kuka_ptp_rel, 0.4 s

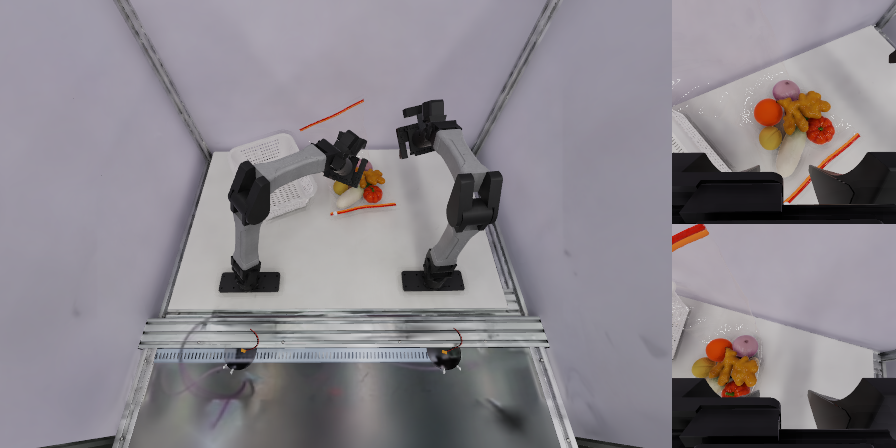R joints 5 92 81 -38 -8 -10, 407 -255 186, 64 19 -75, 30 -96 0, 73. L joints -49 111 96 -43 -15 -19, 324 -19 137, 53 -22 -82, -42 -90 -4, 74. Camera -339 -6 955, 51 2 -86, 0 -100 -2

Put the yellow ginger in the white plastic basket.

R: PTP_REL {A1 -1.61, A2 0.88, A3 1.22, A4 -2.83, A5 -0.14, A6 -1.61}
R: GRIP(73.2)
L: PTP_REL {A1 -0.18, A2 6.18, A3 4.05, A4 2.17, A5 -0.77, A6 -0.46}
